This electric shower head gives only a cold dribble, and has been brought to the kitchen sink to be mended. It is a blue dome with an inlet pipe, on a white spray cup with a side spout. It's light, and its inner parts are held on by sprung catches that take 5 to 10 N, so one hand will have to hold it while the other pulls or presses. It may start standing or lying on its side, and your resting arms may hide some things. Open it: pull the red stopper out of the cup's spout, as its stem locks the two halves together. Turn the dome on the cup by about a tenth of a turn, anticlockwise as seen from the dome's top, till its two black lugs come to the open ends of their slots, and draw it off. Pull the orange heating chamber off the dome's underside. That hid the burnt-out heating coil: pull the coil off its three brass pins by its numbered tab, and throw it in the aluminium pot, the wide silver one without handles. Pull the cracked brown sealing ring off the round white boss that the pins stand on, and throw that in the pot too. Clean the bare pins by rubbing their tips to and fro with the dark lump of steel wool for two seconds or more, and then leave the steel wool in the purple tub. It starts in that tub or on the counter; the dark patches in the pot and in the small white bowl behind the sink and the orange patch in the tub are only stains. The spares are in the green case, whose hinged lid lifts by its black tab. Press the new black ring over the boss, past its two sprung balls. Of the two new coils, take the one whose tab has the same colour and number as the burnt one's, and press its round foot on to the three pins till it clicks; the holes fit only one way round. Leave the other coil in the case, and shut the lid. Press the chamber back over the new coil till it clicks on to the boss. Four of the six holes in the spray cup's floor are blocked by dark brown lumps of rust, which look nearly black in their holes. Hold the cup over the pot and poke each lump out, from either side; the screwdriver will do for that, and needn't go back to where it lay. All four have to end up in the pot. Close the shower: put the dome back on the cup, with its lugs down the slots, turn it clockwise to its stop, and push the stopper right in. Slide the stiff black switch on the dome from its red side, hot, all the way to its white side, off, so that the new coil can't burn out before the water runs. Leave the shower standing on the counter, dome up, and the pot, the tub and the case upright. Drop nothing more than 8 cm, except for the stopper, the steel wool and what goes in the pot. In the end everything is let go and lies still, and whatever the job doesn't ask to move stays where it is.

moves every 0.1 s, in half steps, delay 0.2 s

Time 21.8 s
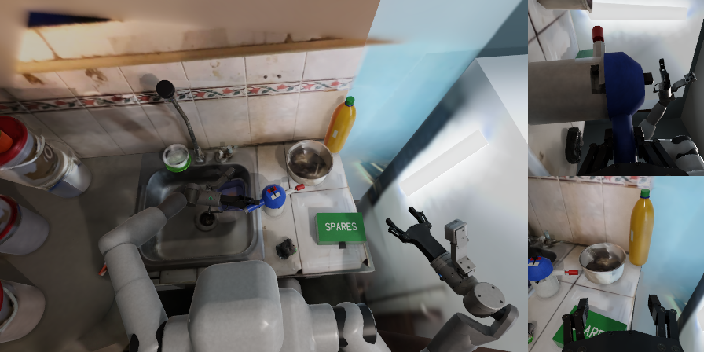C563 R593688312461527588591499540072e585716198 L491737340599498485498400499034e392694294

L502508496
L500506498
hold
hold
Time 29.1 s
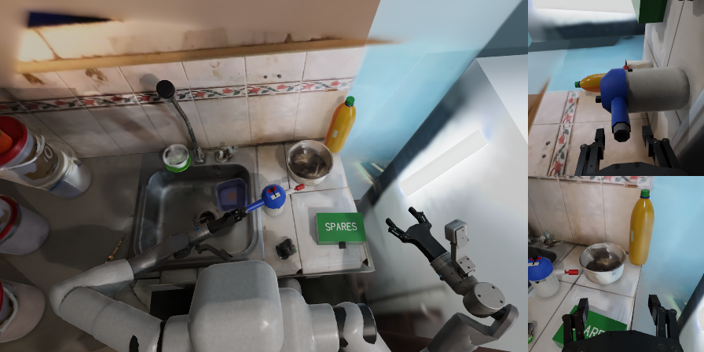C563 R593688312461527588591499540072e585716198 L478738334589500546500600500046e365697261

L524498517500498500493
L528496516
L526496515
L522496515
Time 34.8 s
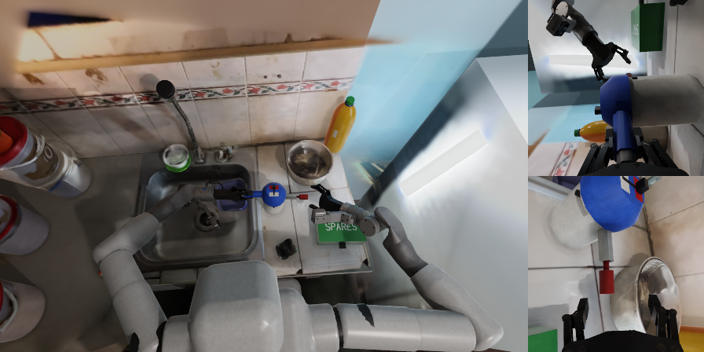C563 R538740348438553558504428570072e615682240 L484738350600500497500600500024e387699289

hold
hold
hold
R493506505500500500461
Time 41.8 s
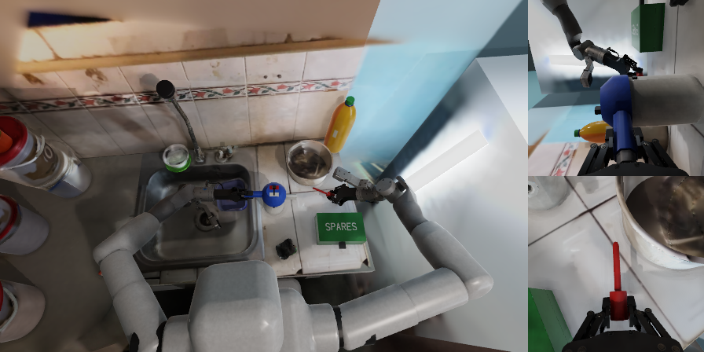C563 R561758356443577528544500590019e611671267 L485738350600500497500600500024e387699289

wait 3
R500512500
R500524500
R500530498
R500528498
R500524498
R502520498e492488517
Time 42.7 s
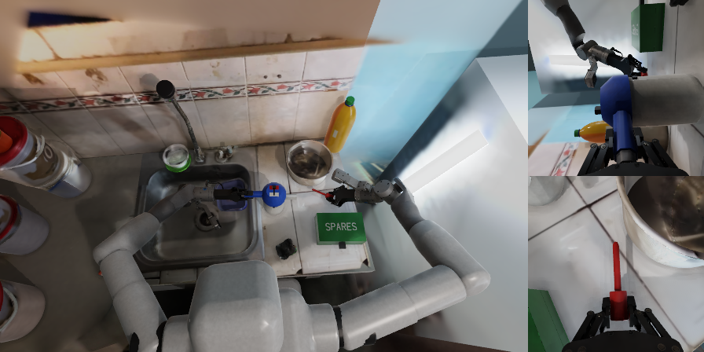C563 R561762356442577528544500590019e610672269 L485738350600500497500600500024e387699289

R502518498e492486517
R504514502
R502508502502500500515
R500504500500500500515
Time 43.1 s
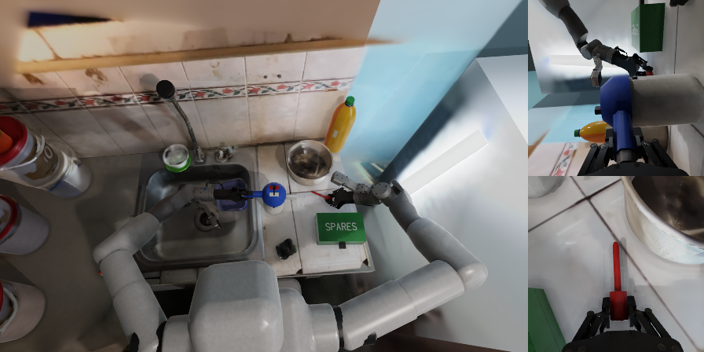C563 R561766356442577528544501590019e609670271 L485738350600500497500600500024e387699289

R500502498500500500513
hold
hold
hold
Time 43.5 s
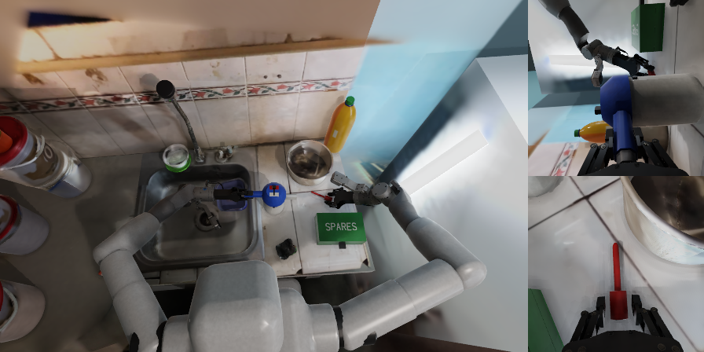C563 R561767356442577528544500590032e609670272 L485738350600500497500600500024e387699289

hold
R506490497
R515482494
R519476494
R517474494
R517474494
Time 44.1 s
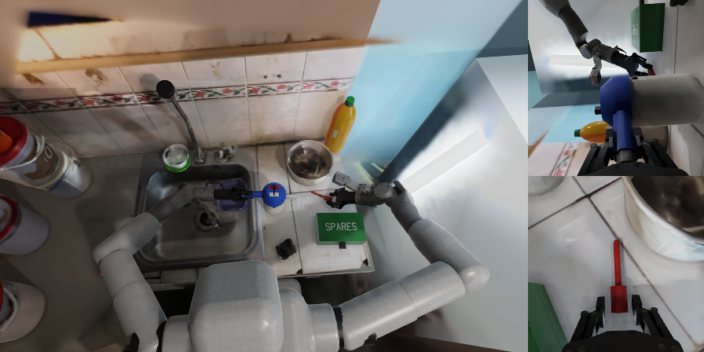C563 R563765355442577528544500590033e610670270 L485738350600500497500600500024e387699289

R510484497
R504492500
hold
hold
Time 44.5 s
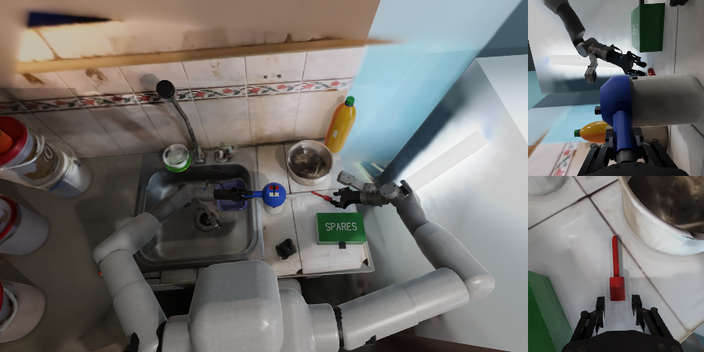C563 R565761354442577528544500590033e611670267 L485738350600500497500600500024e387699289

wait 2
R475488503500494500500e497498508
R415458506503476504500e488494529
R345424501505454511500e477490554
R310408485504442515500e468490567
R326416471504448515500e469494561
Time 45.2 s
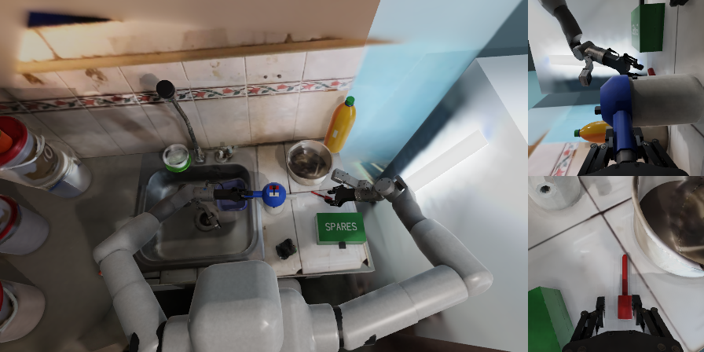C563 R554755354438575522534500594033e610670269 L485738350600500497500600500024e387699289

R381446472503464508500e477498542
R447478486502484504500e490500519
R488496497
hold
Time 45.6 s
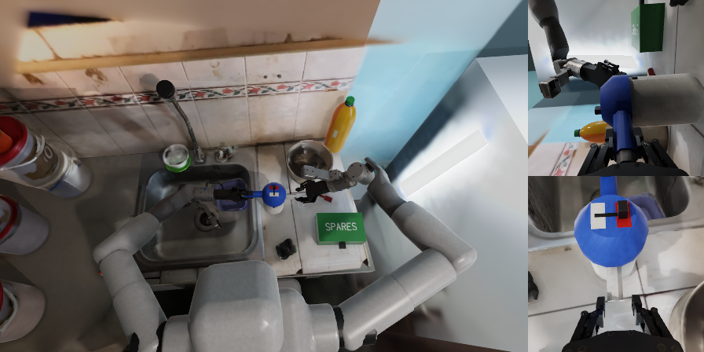C563 R526741350428570503504499600033e605668279 L485738350600500497500600500024e387699289

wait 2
R492510501
R484518500
R478522497
R476522497
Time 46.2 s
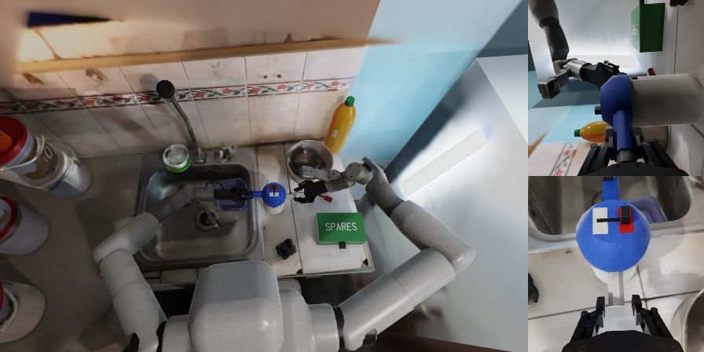C563 R524742350428569503503499600033e604668280 L485738350600500497500600500024e387699289

R476522497
R486514496498500500466e490490513
R494504497498500500466e493488507
R500498500500500500479
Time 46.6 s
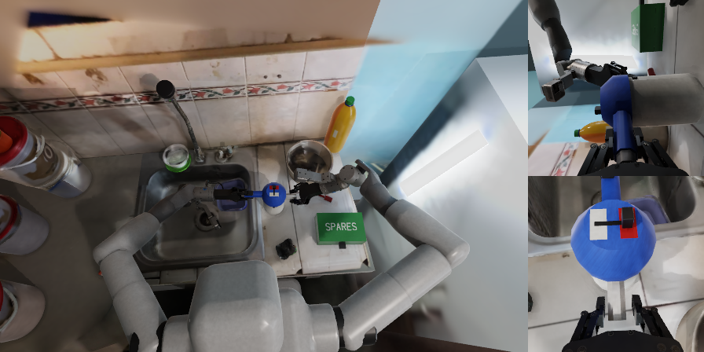C563 R520746350428569503503499600027e603669283 L485738350600500497500600500024e387699289

R498498500502500500481
R498498502502498500481
R498498500500498500480
R497498492500514500490
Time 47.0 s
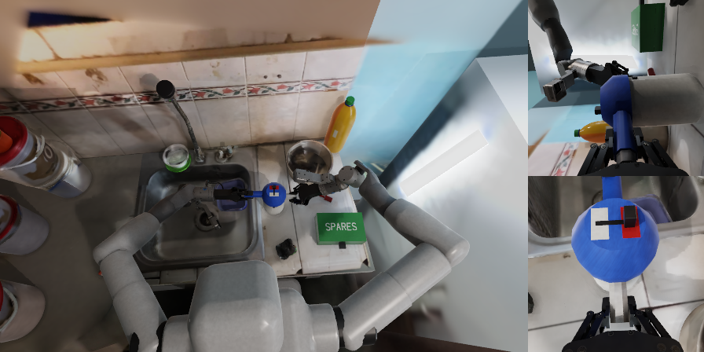C563 R520747350428569503504500600020e603668283 L485738350600500497500600500024e387699289

R498498484500530500490
R496498479500536500490 Le501486506
R497498477500536502490 Le503486506
R495498477500534502490 L502502498
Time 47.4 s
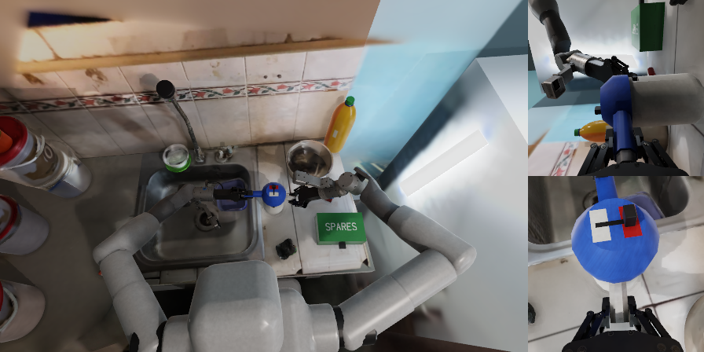C563 R519747348429570512517500599020e606668278 L484738350600500498500600500024e387698289

R493498477500534500490
R490498479500534500490
R490498481500532500490
R490498483500526500490e506498481
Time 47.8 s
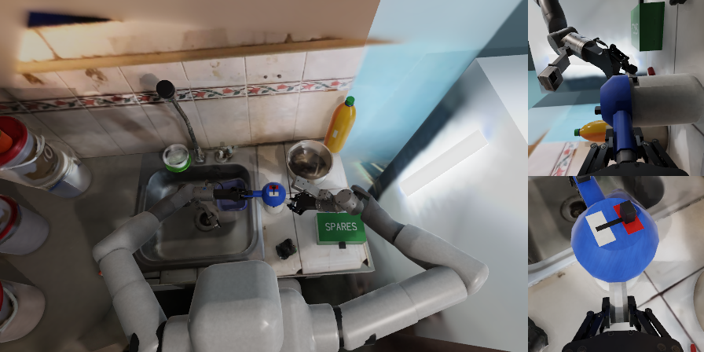C563 R518747344435570530542500591020e611671268 L484738350600500498500600500024e387697290

R492498487502522500490
R495498491502516500490
R497498494500510500490 Le501486506
Le502486504
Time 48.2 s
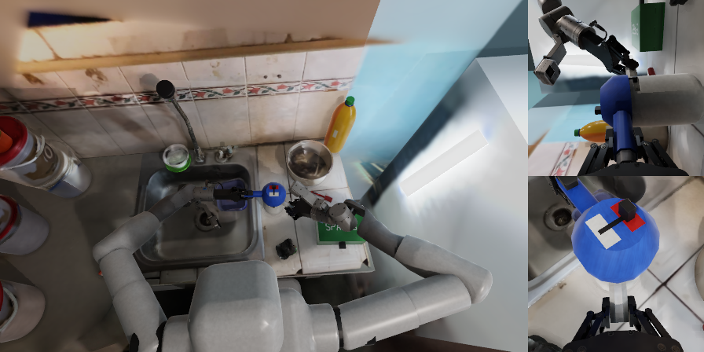C563 R517747341442570542559500581020e612671264 L484738350600500497500600500024e387697290

hold
L500494500
L500488500
L500486500
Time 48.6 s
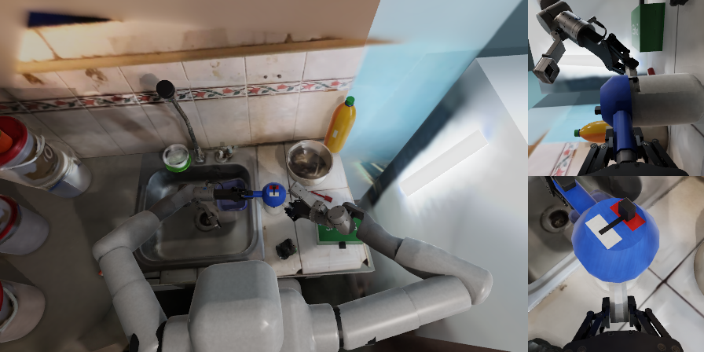C563 R517747341443570544561500579020e612671263 L485737350600500497500600500024e388696291

L500484500
L500482500
L500480500
L500478502
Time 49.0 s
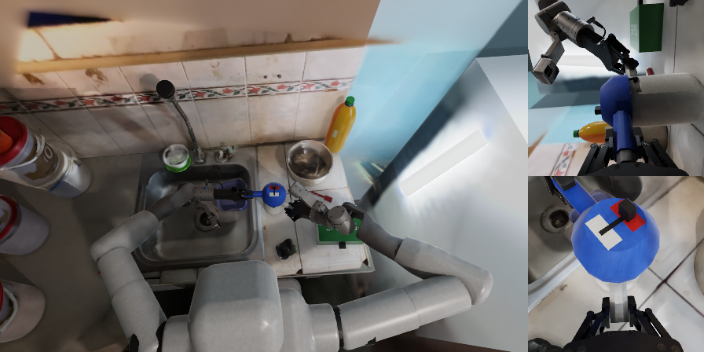C563 R517746340443570544561500579020e612671263 L485737350600502497498600500024e387695290

L500478502
L500480502e500480504
L500480502e499478506
L502482502
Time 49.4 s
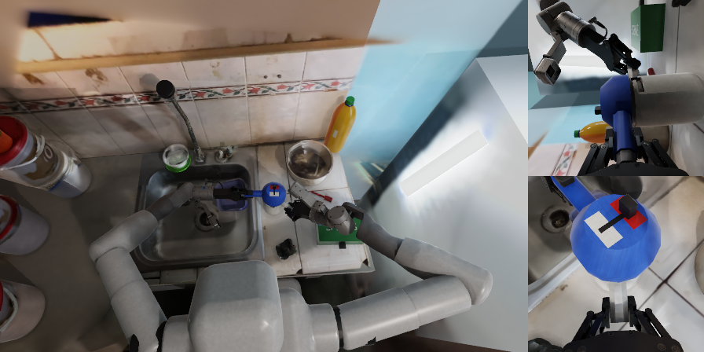C563 R517746340443570544561500579020e612671263 L484735350600502497498600500024e386694290

L502482502
L500482502
L500480502
L500480502
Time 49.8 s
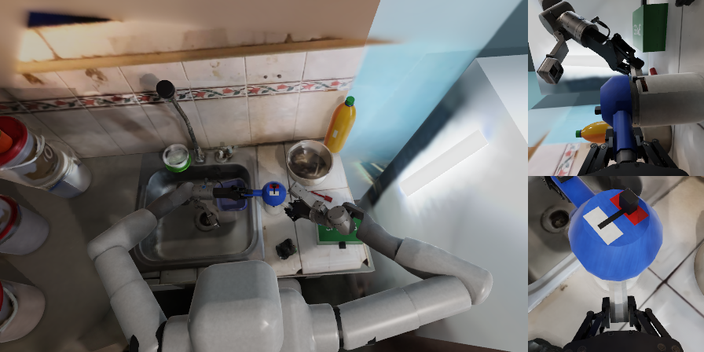C563 R517746340443570544561500579020e612671263 L485734350600502497498600500024e386692291

L500482502
L500482502
L500480502
L498484502
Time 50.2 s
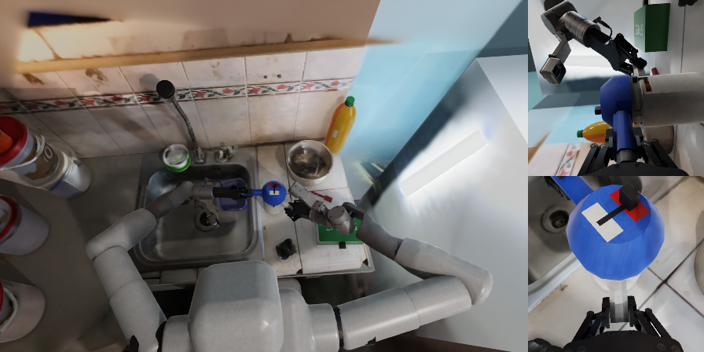C563 R517746340443570544561500579020e612671263 L485733349600502497498600500024e386691291

L498488504e500484502
L495490507e502486504
L497490506
L497490506
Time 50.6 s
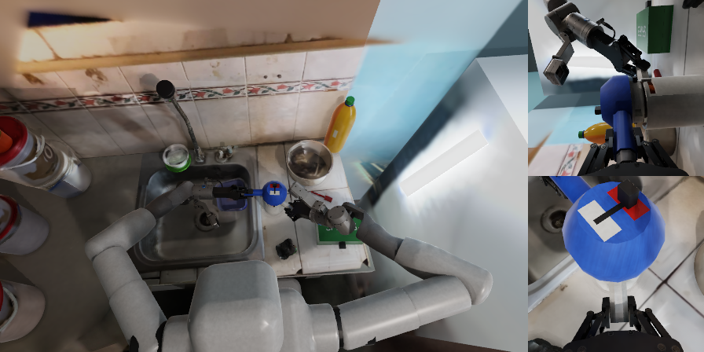C563 R517746340443570544561500579020e612671263 L485732349600501497499600499024e386690291

L497490506
L498494504
L500496502
hold
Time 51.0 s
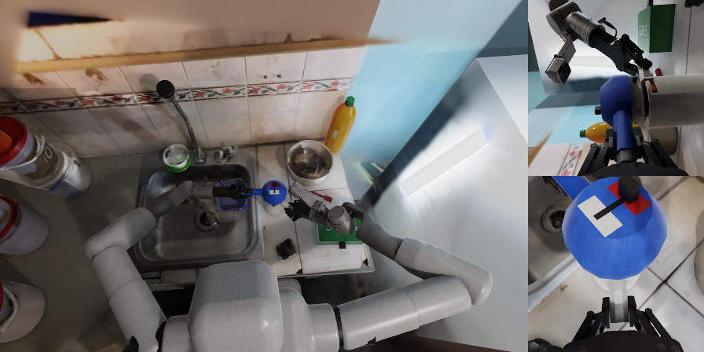C563 R517746340443570544561500579020e612671263 L485731349600501497499600500024e386689291

hold
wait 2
R500500500500500500515 L500488500
R500500500500500500515 L500476500
R500500500500500500512 L498476502
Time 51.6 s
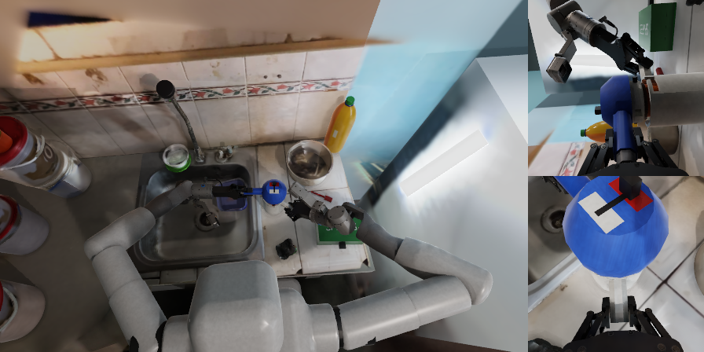C563 R517746340443570544561500579020e612671263 L485730350600500497500600500024e386688291

L496476502
L498472500
L498474502
L498486502
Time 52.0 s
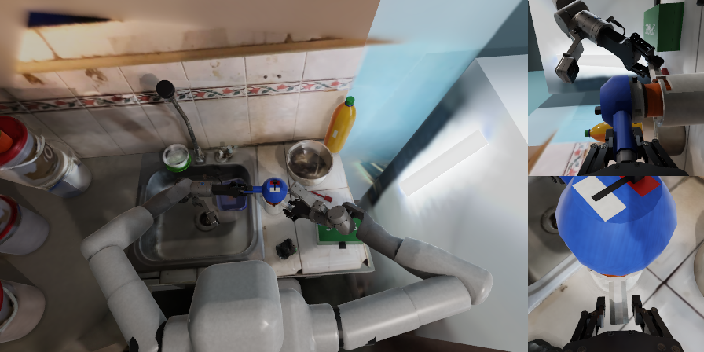C563 R516746341443569544561500579032e612671263 L485725350600500497500600500024e385686291

L498496502
L498500500
hold
R507494495 L496490502
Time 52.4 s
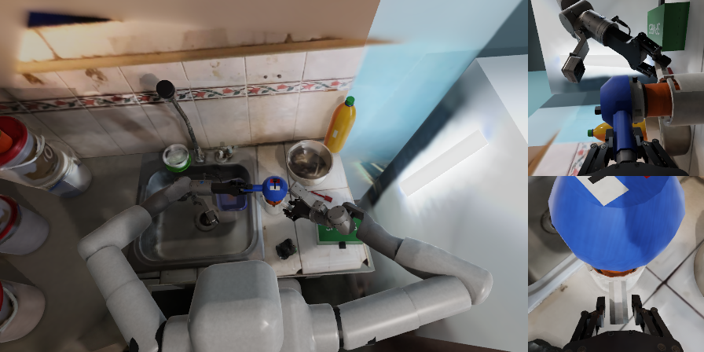C563 R516746341443569544561500579032e613672262 L485723350600500497500600500024e384684290

R513484490 L498480502
R516478488 L500474502
R516476488 L500474500e498474500
R516476488 L498474500e498472500
R513480493 L500484498
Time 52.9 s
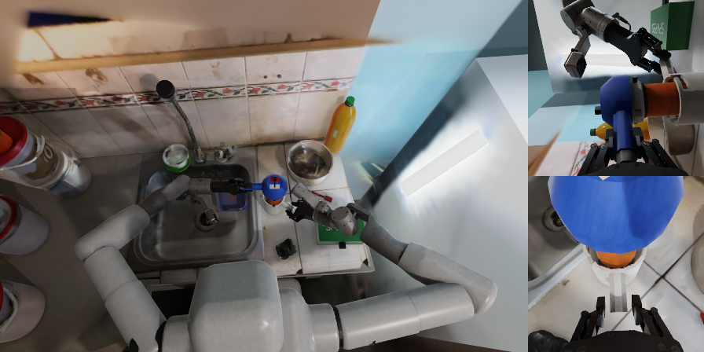C563 R519744338443570544561500579032e614673258 L485719350600500497500600499024e384683290

R513480493502500502512 L500484498
R513478492502500500512 L498482500
R515476490502502500508 L498478500
R513474490 L500478498
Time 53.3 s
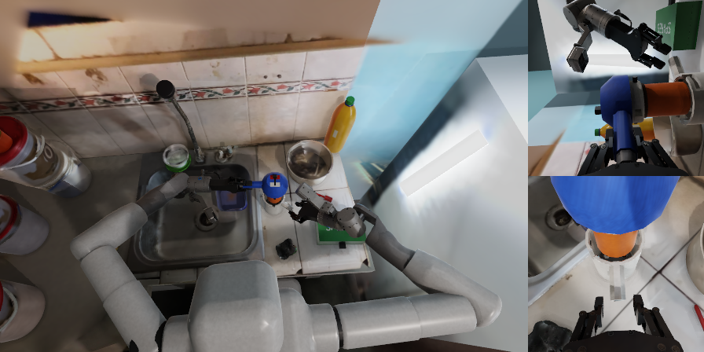C563 R522740336443570544561500579039e615675251 L485715350600500497500600500024e383679289

R515474490 L498478500
R511480493 L498484500
R504490498 L498494500
Le502490500
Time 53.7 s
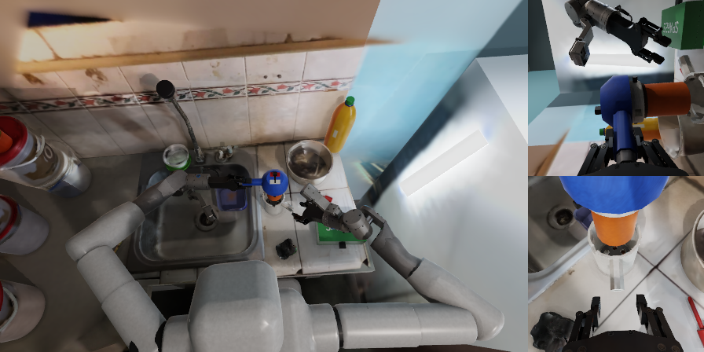C563 R525736334443569544561500579044e616678245 L485710350600500497500600500024e382676289

Le502490500
hold
hold
R503496504e500500500
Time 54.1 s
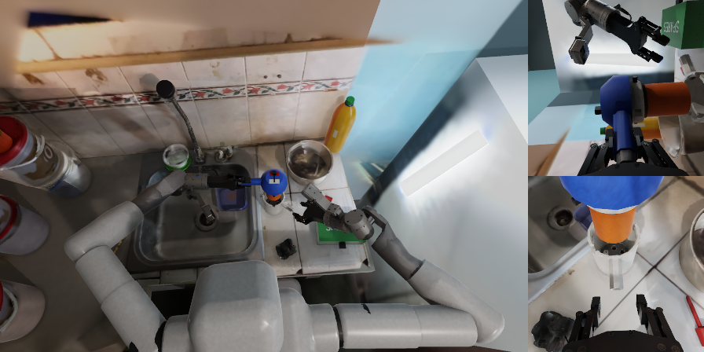C563 R525735334443569545562500579044e616679244 L484710350600500497500600500024e382675289

R510492515506502501500e501504494
R522486531516506502500e500508484
R533482542522508503500e499512474
R547478548528510501500e498516466
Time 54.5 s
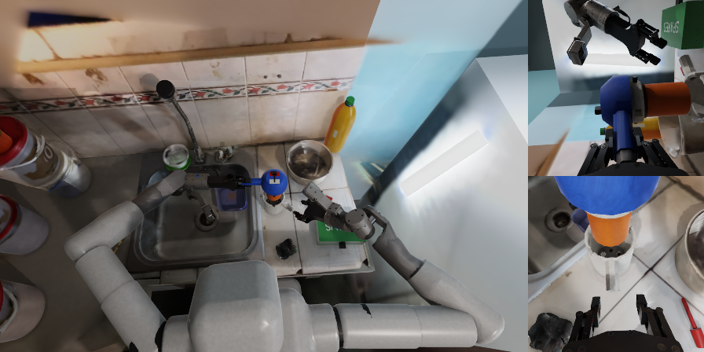C563 R527733336443567548562497578044e615679243 L484710350600500497500600500024e383675289

R558472553532510502500e497518459
R568470551536510500500e494520453
R579468546541510497500e490522446
R585468532541510493500e487524440
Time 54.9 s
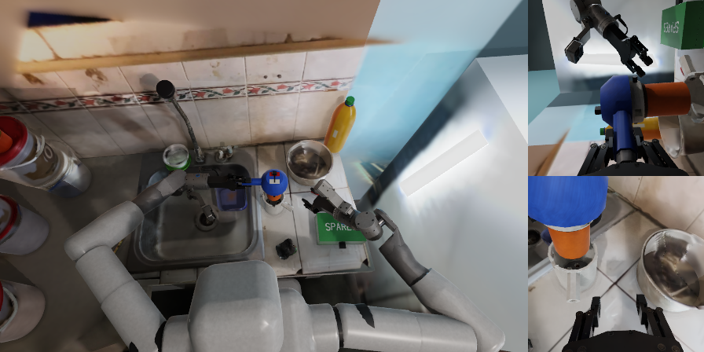C563 R536727347446554565566480572044e615683235 L485710350600500497500600500024e383675289

R588470519540508489500e484524436
R588476505540504485500e480524433
R586484488539502480500e474522432
R578496471535500478500e470520430
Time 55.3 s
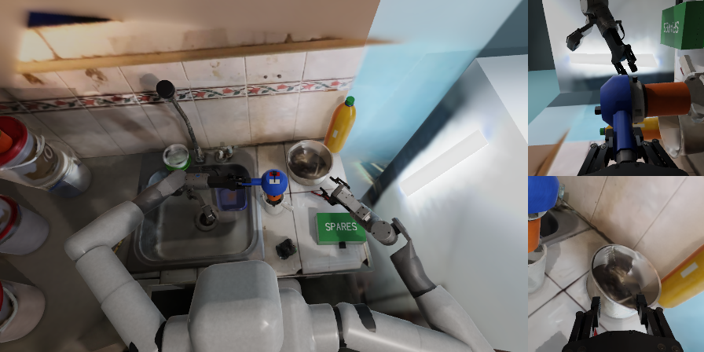C563 R553719353452534581567453558044e612687224 L485710350600500497500600500024e383675289

R568510456531496474500e466520431
R559524443526494471500e462518433
R551538432518492470500e460514435
R540550422512488471500e457512438
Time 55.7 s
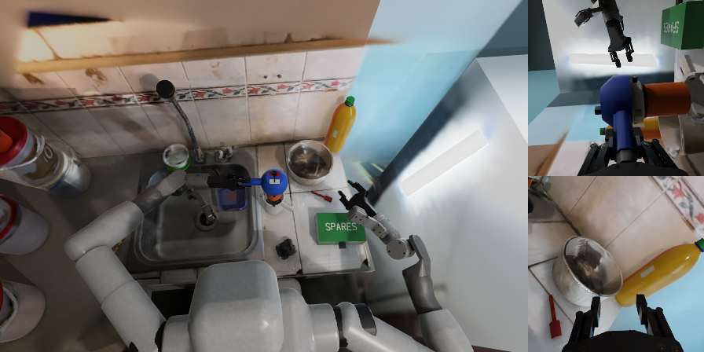C563 R567718346454519587553428544044e606692210 L485710350600500497500600500024e383675289

R530562415508486471500e455510442
R525570410503486472500e454508446
R515574405497486475500e454506450
R511576405493486477500e455504456
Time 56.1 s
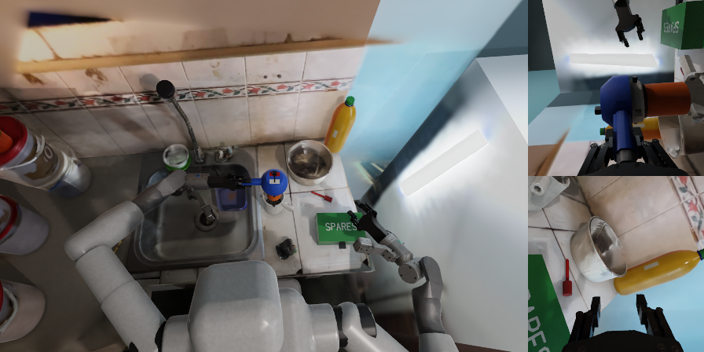C563 R573728330450522584530414541044e597694198 L485710350600500497500600500024e383675289

R505574408490484481500e458504463
R504566414490486485500e463502469
R501558422490488487500e467500474
R500548434491490491500e472498479
